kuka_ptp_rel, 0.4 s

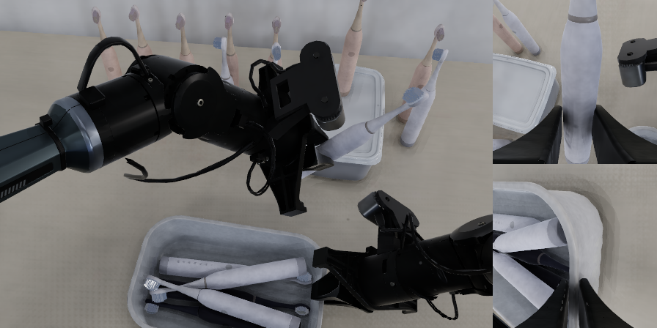R joints 11 98 -36 69 42 -43, 243 -116 66, 5 64 -77, -6 -77 -64, 7. L joints -42 108 -90 -24 37 54, 350 -88 221, 31 -60 -74, -95 -21 -23, 23. Camera -3 -40 727, 54 5 -84, 9 -100 0

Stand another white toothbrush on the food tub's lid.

R: GRIP(1.4)
L: PTP_REL {A1 -2.95, A2 6.44, A3 -3.63, A4 -20.27, A5 -24.78, A6 4.37}
L: GRIP(9.6)
